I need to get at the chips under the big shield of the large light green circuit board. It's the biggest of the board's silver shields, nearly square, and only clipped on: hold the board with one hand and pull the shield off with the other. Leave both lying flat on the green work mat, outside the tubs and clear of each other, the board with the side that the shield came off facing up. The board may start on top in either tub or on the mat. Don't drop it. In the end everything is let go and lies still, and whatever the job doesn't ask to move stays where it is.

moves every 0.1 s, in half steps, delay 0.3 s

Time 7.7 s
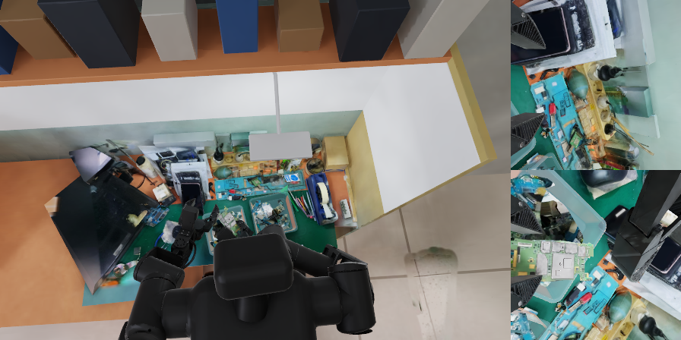C570 R481796301466576555565476572051e575758254 L458779319520563575596504472074e421750199

R509492516512488490500e517478550 L532498502491508502488
R511492518515484489500 L535512489485508505490
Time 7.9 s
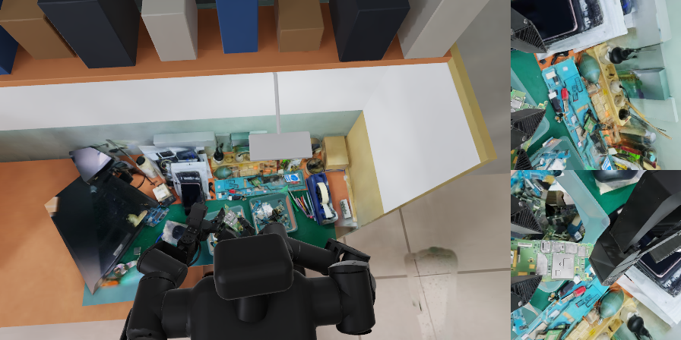C570 R483796303466574558558468575051e577757258 L463781317522569569594503467067e422753205

R515492519515484489500 L526516491482508509492e435498610
R508494510509490494500 L515508497484506507500e441492590
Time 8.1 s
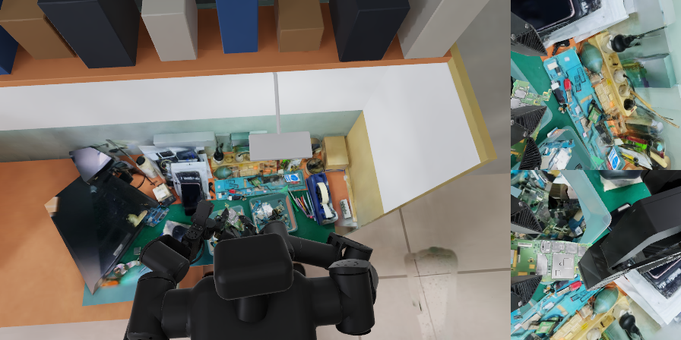C570 R484795304466573559553463576051e579755263 L468781317524571566593502463061e423756212

R504494509507492495500 L513506494485506505489e455494581
R505494507507490493500e509480536 L511508496487506506490e467492565
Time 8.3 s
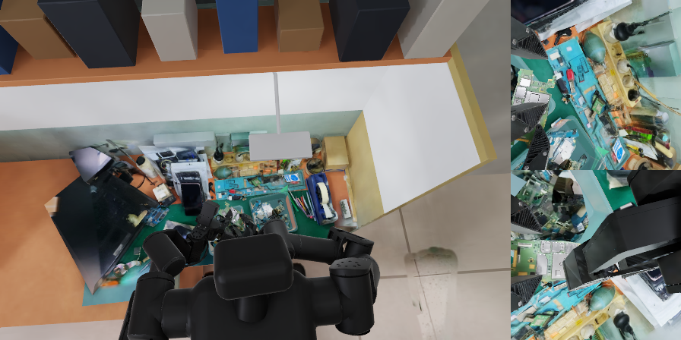C570 R485794306466571561547457577051e581753267 L471782315525574562592502461054e420757218

R506494509507492493500e510476541 L515510499491506504493
R504496511507494495500 L515508497493506503500
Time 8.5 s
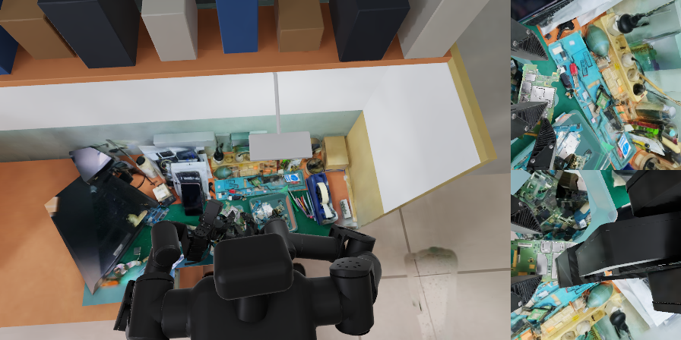C570 R486794307465570562544454577051e582752269 L473783314525577558591501459052e416756225

R504496509507494497500 L513506496494504501500e465482532
R505496505505494497500 L511506498496502501500e457476532
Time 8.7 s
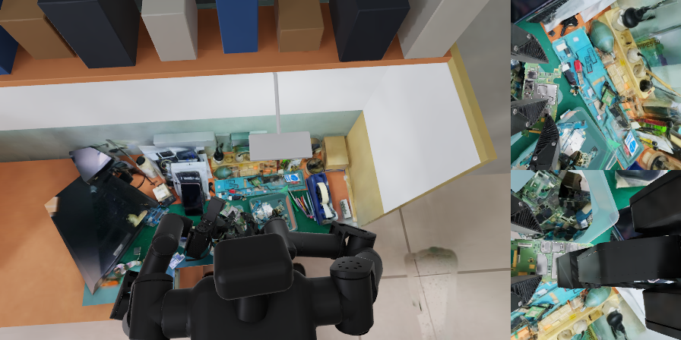C570 R487793308465570563540451577051e583749273 L475784313525580554590501456044e413756232

R503496505505494497500 L509508496495504503500
R501496504505494497500e503482525 L511506494493504503500
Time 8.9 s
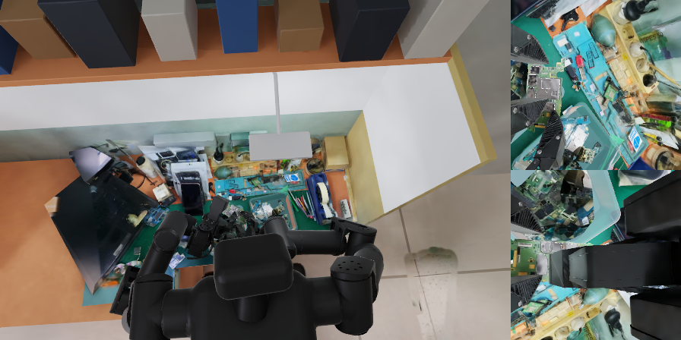C570 R487793309465569563538449577051e584748275 L477784313526582552590500456044e410754235

R501496504505496497500e503482527 L506504499e472482527
R501498506 Le472482517
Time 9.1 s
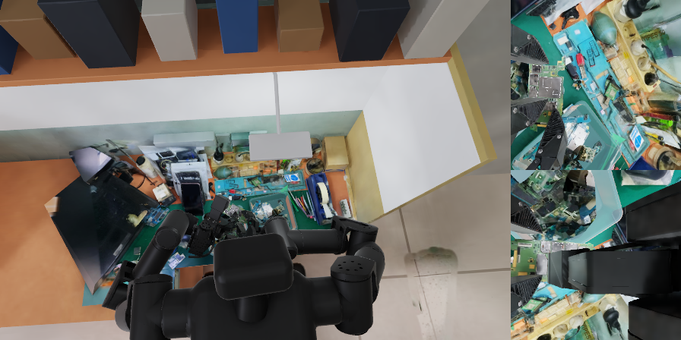C570 R488793309464568564536447577051e584747277 L478785312526583550589500454044e407753237

hold
hold
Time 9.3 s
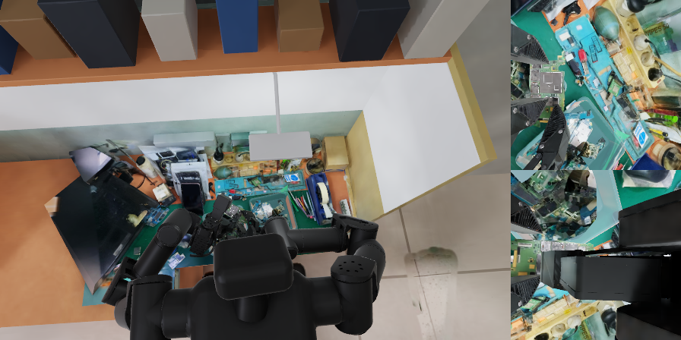C570 R488793309464568564534446577051e584746279 L479785312526584548589499454044e405752240

hold
hold
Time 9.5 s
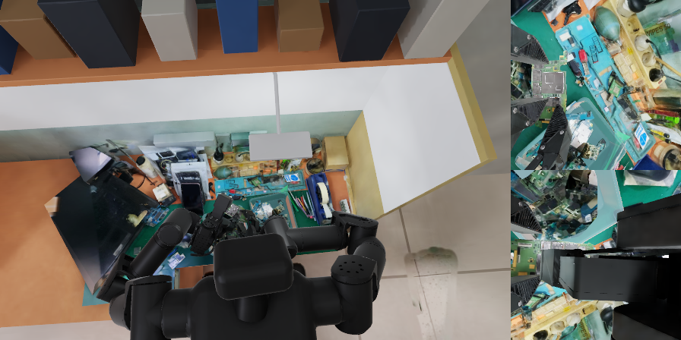C570 R488793310464568564534445577051e584745280 L478786312525584548589500454044e404750241

L505508507
L510516512502500502500
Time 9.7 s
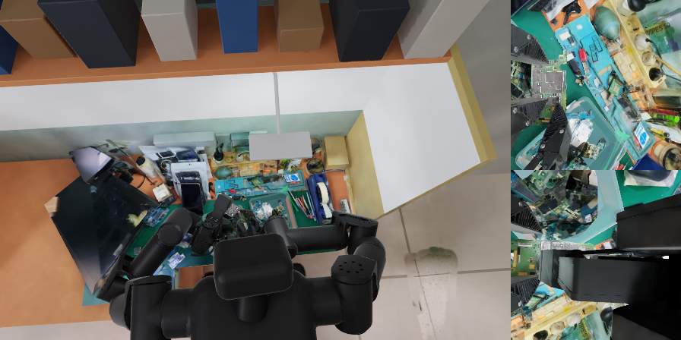C570 R488793310464568564534445576051e584745280 L478785312525584548589500454044e404750241

L512518511e492492519
L511516506e482486521
L500514508
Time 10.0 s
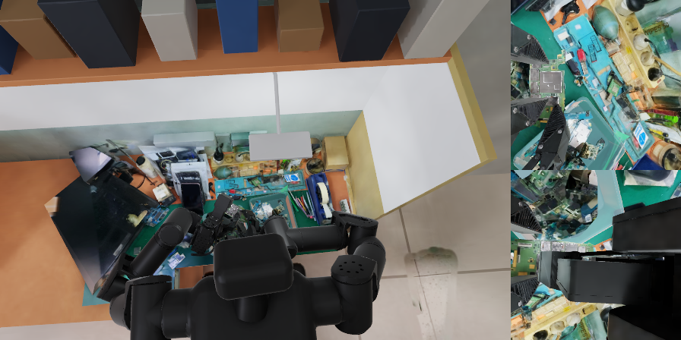C570 R488793310464568564534445576051e584745280 L479787314525584549589501454044e404750242

L503514507
L502514509
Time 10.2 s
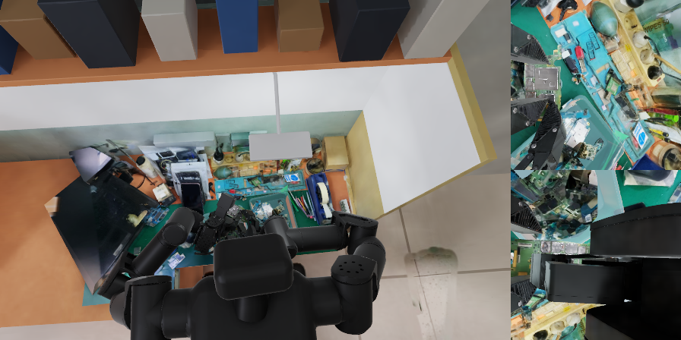C570 R488793310464568564534445576051e584745280 L480788314525583549589500454044e404750243

L503514507e494494509
L501512504e490492510
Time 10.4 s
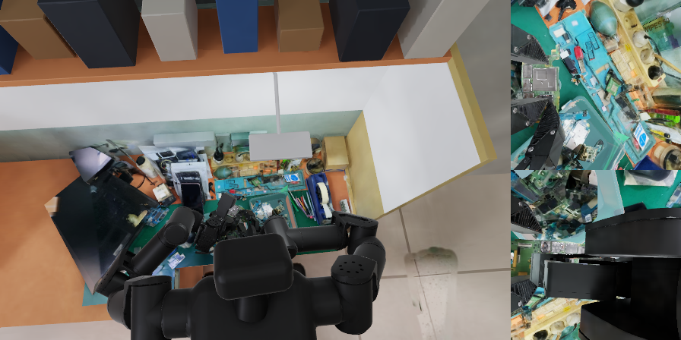C570 R488793310464568564534445576051e584745280 L480789315525584549589501454044e403749244

L497508504502500502460
L500504500500500502460
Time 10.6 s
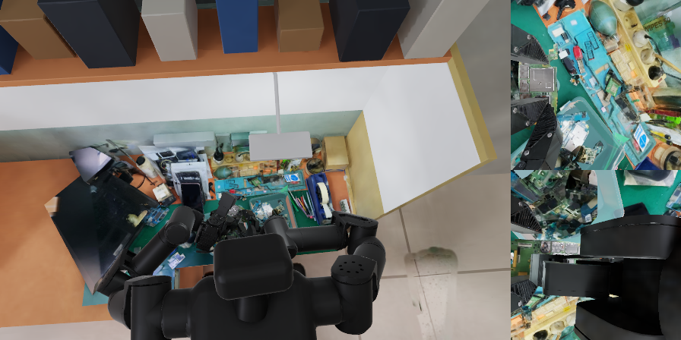C570 R488793310464568564534445576051e584745280 L481790316525584549589501454044e403749244

L500502498500500500466
L502502498500500500471
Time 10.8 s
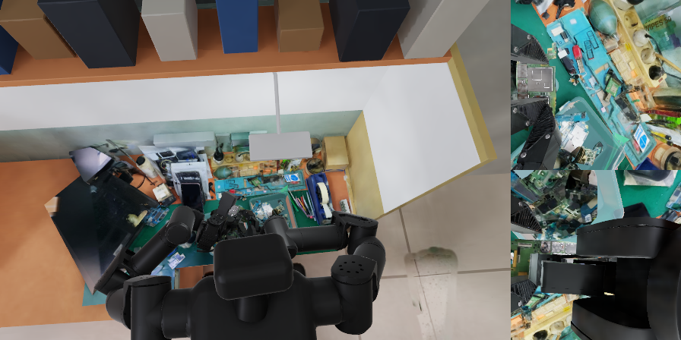C570 R488793310464568564534445576051e584745280 L481791316525583549589501454039e402749245

L503502496498500500471
L503502496498500500471
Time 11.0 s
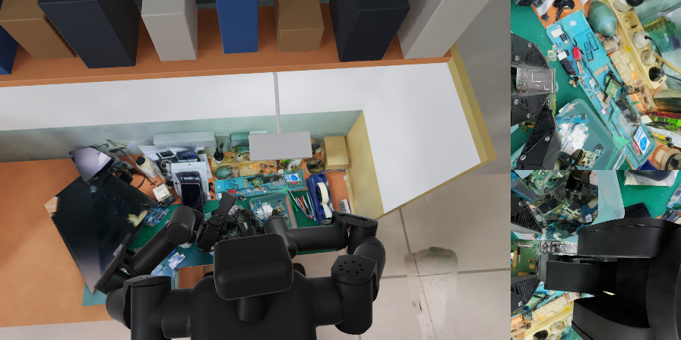C570 R488793310464568565534445576051e584745280 L481791317524583550589502454030e402748245

hold
hold
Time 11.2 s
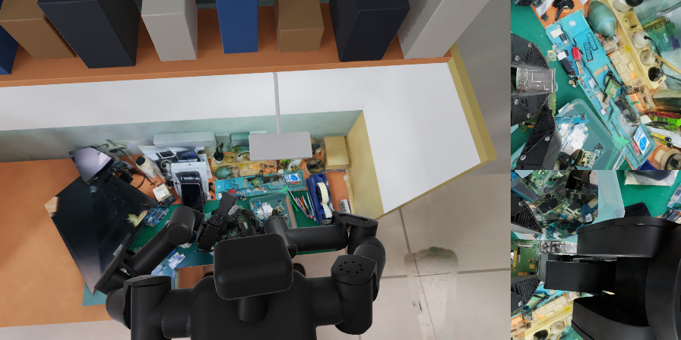C570 R488793310464568564534445576051e584745280 L481791317524583550589502454030e402749245

hold
hold
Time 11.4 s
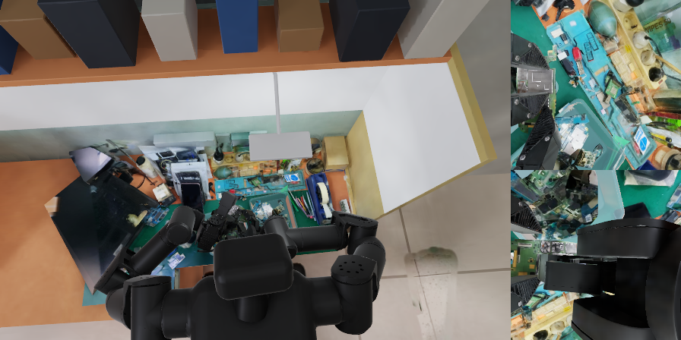C570 R488793310464568564534445576051e584745280 L481791317524583550589502454030e402749245

hold
L501498496
L500492492
L496484489
L495478485
